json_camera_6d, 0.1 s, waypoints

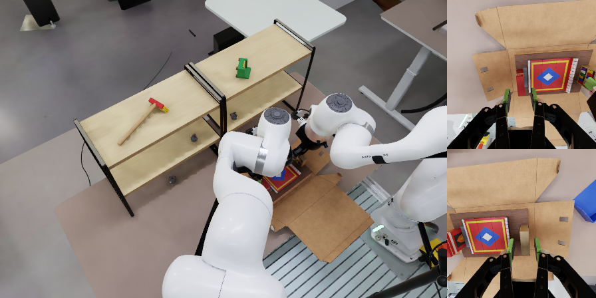R 285 16 1240, -13 39 91, 80 -50 32, 43. L 141 96 1159, 0 53 85, 81 -50 31, 44. Camera 1150, 0 -54 -84
{"right": {"position": [0.285, 0.016, 1.240], "rotation": [-0.586, -0.772, 0.246, 0.801, -0.504, 0.324], "gripper": 0.043}, "left": {"position": [0.141, 0.096, 1.159], "rotation": [-0.591, -0.685, 0.426, 0.807, -0.502, 0.311], "gripper": 0.044}}

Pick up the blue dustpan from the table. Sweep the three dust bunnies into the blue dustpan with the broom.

{"right": {"position": [0.305, -0.020, 1.210], "rotation": [-0.653, -0.732, 0.195, 0.740, -0.561, 0.372], "gripper": 0.044}, "left": {"position": [0.076, 0.073, 1.074], "rotation": [-0.431, -0.807, 0.402, 0.902, -0.390, 0.184], "gripper": 0.044}}
